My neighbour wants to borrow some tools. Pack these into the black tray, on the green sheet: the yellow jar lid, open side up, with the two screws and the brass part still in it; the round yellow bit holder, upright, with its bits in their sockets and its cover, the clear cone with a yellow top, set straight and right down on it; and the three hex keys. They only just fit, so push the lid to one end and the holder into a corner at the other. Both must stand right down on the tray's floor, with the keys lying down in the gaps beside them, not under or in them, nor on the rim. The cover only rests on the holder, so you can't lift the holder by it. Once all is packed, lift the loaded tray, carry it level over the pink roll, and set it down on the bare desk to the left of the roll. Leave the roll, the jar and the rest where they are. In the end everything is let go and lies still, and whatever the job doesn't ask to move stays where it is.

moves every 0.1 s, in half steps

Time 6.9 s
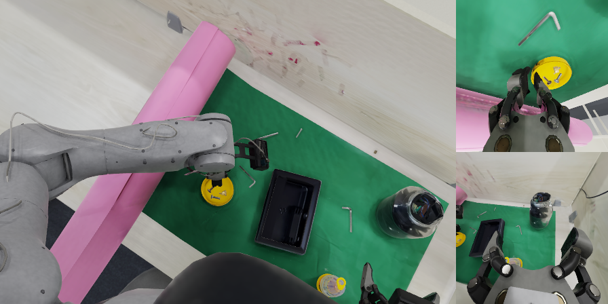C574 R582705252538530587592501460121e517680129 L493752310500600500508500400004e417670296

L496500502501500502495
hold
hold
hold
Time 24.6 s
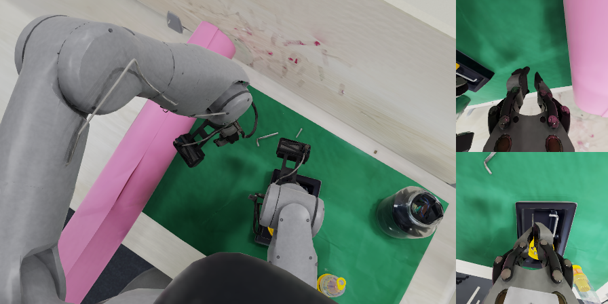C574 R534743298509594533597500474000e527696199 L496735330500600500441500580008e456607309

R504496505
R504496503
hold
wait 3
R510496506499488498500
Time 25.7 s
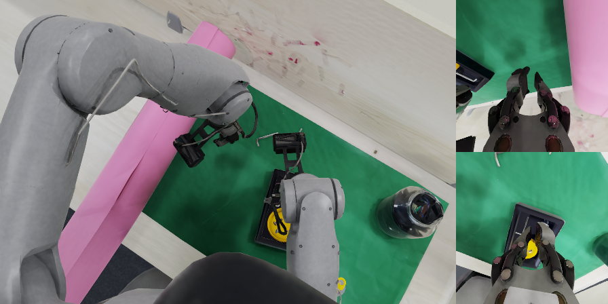C574 R539740302501595530599494513006e539693205 L496735330500600500441500580008e456607309

R548486513490438487500
R546486509484440481505
R559486503478442468505
R570486502477444462509e610398567
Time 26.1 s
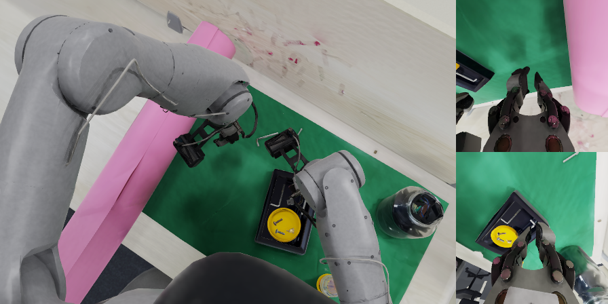C574 R545737303501598518583489555010e562681214 L496735330500600500441500580008e456607309

R557484504477442465507
R550484503477442466510
R543484502476444469507
R538484500476444469511e512422549
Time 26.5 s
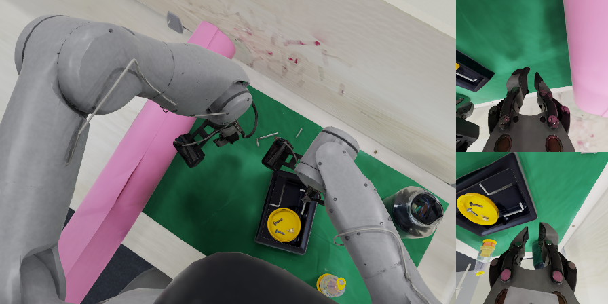C574 R553735302517598505550487586021e570665225 L496735330500600500441500580008e456607309

R537482498476442469508
R534482497477442471512
R530486493477444471508
R528486489477442471511
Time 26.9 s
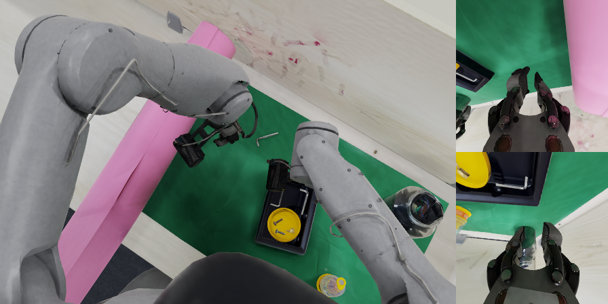C574 R558733301536593499508497600035e570653232 L496735330500600500441500580008e456607309

R526486485477442471508
R524484480477442471511
R525482477476440469507e461342552
R535472472478438464509
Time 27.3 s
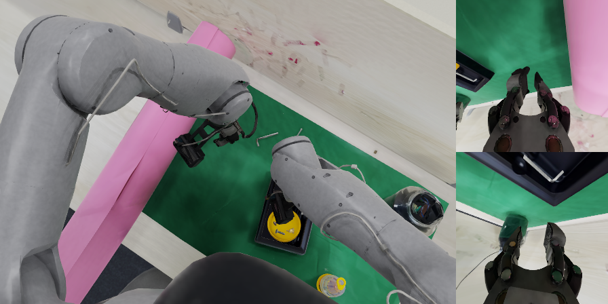C574 R561731295550586502469516594047e568633239 L496735330500600500441500580008e456607309

R536470468478438464506
R517478448480442494508e497402493 L518502487497494495500
R510478438480446523505 L535502472494488492500
R505478409479452534500 L569502445490478487500
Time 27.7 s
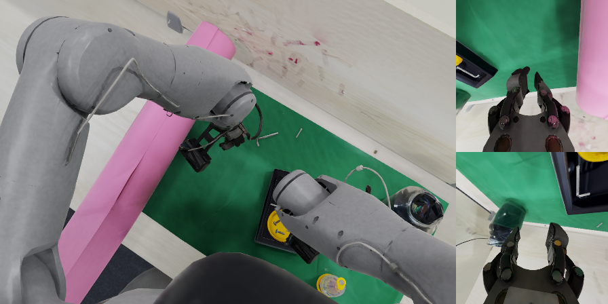C574 R562728284545588512432526569055e569614236 L500736326504600498435504576008e457608309

R493478384480456536500e580418422 L593502425488470484500
R483480371479456539500e550408423 L608502411486468480500
R491476369479454534500 L609504408483466479500
R494478376481458529500 L610506406483466477500e507552506
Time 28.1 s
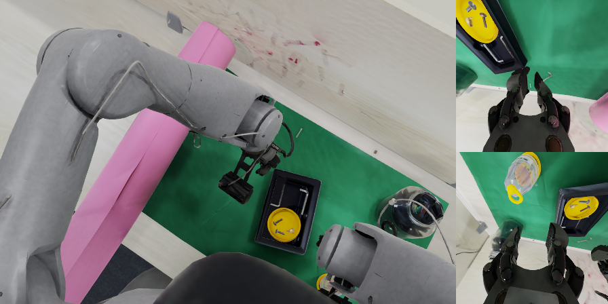C574 R558724259515598508408511538055e581599221 L522736310519598491420521556008e459614309

R492482386482462528500 L611508407483464479500e508560503
R496488418487472519500 L604516411483466479500
R501492446491484513500 L599522415484468481500
R500496476496492506500 L566530438488478488500
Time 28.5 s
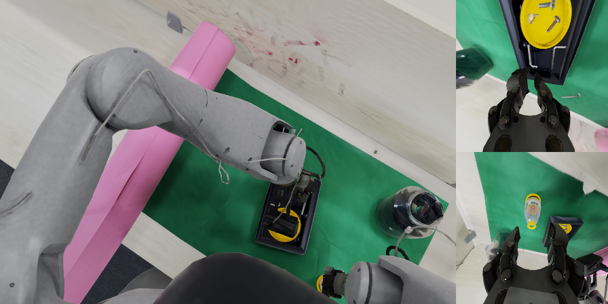C574 R556722244500600501402500520055e584592212 L542739294535593488413537533008e462626309

R505498491 L540534459494488492500
L516522483498494496500
R504500500 L506508490
hold
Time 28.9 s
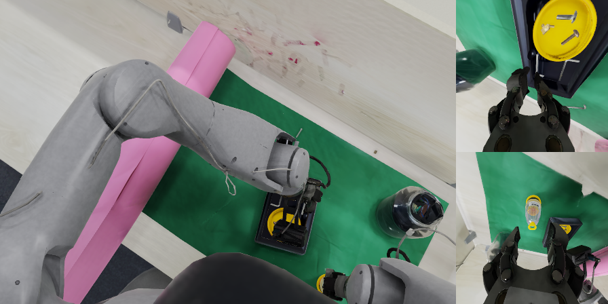C574 R556722243500600501402500520055e584591211 L545743291538592488413539529008e464631307

hold
L502500495
L502500495
hold
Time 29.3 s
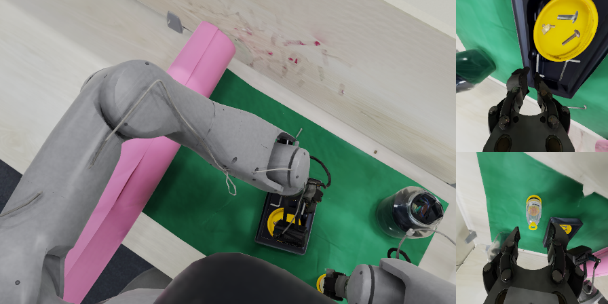C574 R556722243501600501402500520055e584591211 L546743291538592488413539529008e465631307

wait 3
L499514498
L499526498499500498500
L498526501
L495522503
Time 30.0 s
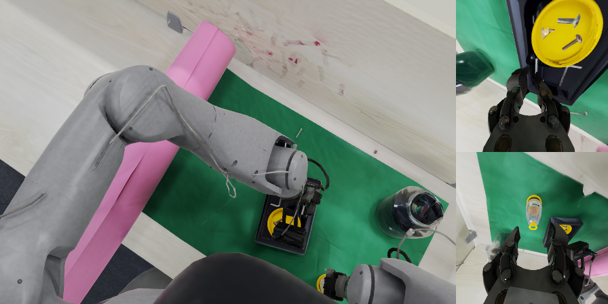C574 R556722243501600501402500520055e584591211 L546747290539591487413541528008e465634307

L498518501
L496518502
L499512503
L497510504
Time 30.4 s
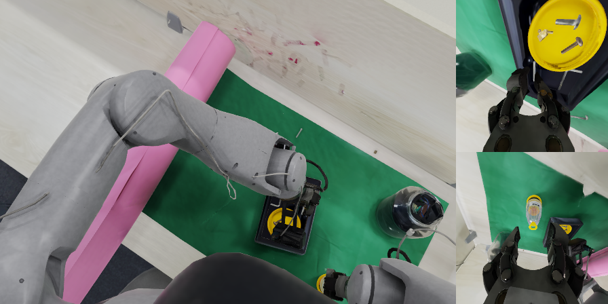C574 R556722243501600501402500520055e584591211 L546749290539591487413541528008e466636306

L499512503
L496516502
L498516501
L498510501500500500492
